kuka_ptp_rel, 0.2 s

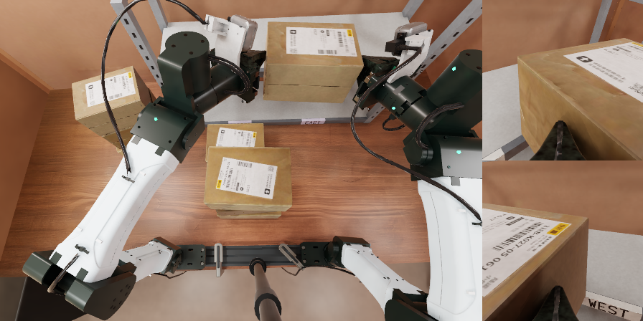R joints -5 69 76 -21 -30 -1, 377 -210 424, 89 42 -19, 40 -91 -13, 0. L joints -27 85 86 -12 19 -7, 389 -24 432, 68 -71 -20, -69 -71 16, 0. Camera 50 10 786, 33 3 -94, -2 -100 -4

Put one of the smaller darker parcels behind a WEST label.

R: PTP_REL {A1 -4.04, A2 8.08, A3 5.57, A4 1.91, A5 -3.74, A6 -0.28}
L: PTP_REL {A1 -1.68, A2 8.34, A3 7.48, A4 1.75, A5 -3.02, A6 -2.00}
